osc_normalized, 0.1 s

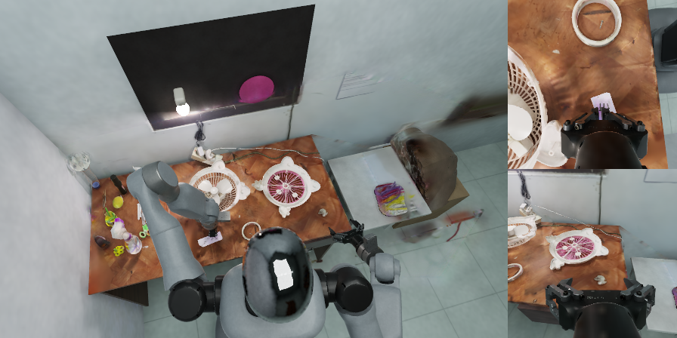R 304 -343 183, 78 22 -58, 28 -96 1, 102. L 343 216 17, 0 0 -100, -100 1 0, 7. Camera -110 46 1399, 50 -2 -86, -6 -100 -1

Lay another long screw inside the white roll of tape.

[0.000, 0.000, 0.000, 0.000, 0.000, 0.000, -1.00, 0.003, -0.007, -0.008, 0.000, 0.000, 0.000, 0.88]
